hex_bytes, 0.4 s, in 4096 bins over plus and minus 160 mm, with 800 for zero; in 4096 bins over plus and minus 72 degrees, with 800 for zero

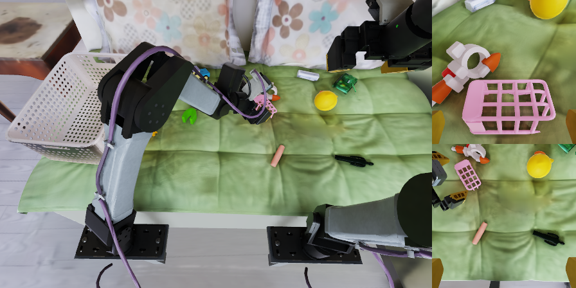R 284 259 356, 1 89 45, 100 0 -2, 93. L 146 515 515, 75 48 46, 47 10 -88, 93. Camera 570, 0 83 55, 100 0 0

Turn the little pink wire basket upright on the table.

8008008008008008000007EF7F084B800800800000
